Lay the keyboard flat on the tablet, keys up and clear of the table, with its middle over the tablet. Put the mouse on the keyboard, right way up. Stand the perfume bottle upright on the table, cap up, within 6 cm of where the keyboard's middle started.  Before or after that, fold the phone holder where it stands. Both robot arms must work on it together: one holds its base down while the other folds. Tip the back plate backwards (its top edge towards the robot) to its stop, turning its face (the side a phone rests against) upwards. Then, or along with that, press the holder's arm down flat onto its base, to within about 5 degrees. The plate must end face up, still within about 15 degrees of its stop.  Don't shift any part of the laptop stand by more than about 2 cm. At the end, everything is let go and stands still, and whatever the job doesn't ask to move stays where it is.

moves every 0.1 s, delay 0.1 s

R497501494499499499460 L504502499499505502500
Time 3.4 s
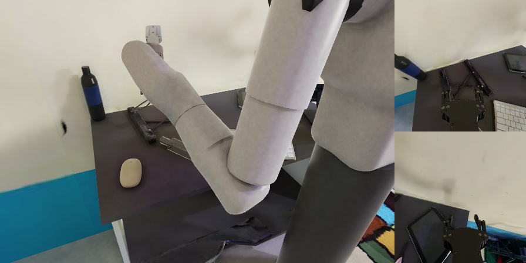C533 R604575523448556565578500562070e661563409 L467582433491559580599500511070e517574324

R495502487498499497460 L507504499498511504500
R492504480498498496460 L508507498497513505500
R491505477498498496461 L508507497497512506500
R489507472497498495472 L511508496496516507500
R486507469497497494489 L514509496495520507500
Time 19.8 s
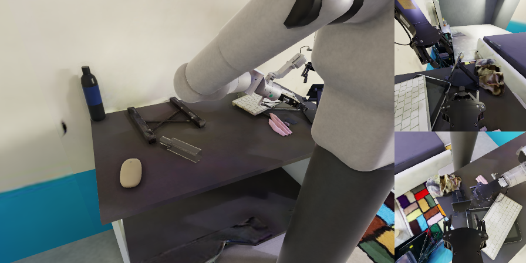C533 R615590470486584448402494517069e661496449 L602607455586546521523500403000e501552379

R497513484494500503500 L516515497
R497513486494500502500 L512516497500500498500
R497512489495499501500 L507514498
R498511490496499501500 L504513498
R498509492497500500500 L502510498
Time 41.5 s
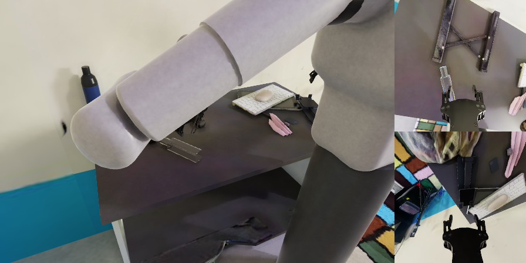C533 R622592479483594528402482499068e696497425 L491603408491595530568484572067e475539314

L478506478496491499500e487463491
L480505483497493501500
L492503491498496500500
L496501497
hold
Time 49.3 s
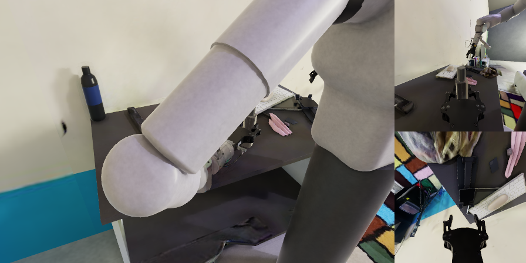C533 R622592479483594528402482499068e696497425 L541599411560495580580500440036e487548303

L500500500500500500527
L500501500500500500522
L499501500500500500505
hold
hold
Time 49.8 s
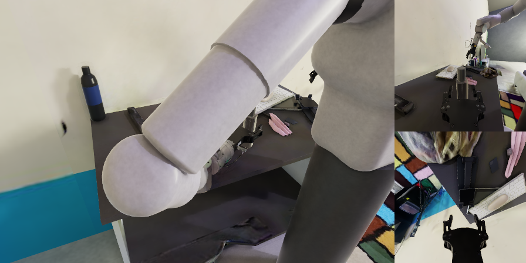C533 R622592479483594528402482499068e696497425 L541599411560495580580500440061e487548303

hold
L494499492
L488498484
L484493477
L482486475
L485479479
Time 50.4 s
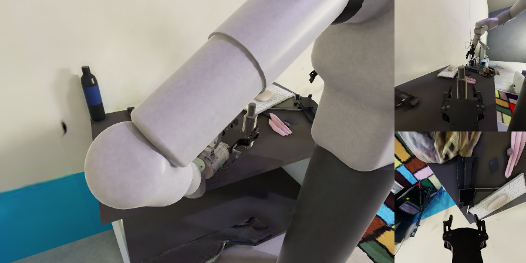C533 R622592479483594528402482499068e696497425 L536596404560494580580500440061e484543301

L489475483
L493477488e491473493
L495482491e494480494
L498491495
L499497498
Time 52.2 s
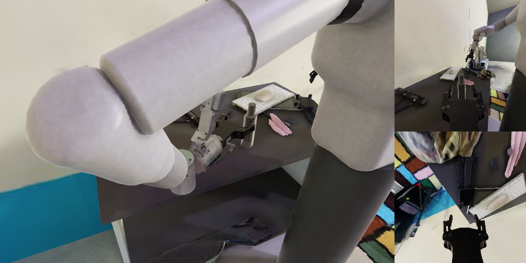C533 R622592479483594528402482499068e696497425 L531586398560495579580500439061e478529298

done
